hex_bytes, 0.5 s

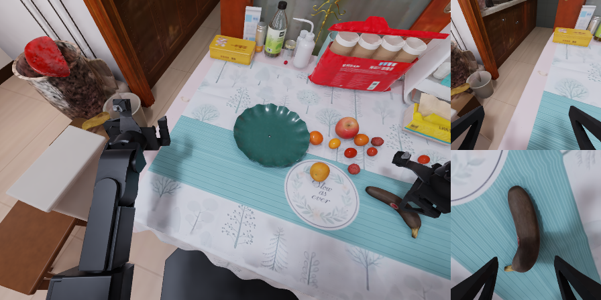R 472 501 148, 1 100 -1, 75 0 67, 64. L -213 428 341, -1 34 94, 100 0 1, 99. Base. Camera 568, 0 87 50, 100 0 0

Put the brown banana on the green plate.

80087C8AC7D881B82559E80080080080080080002F800800800
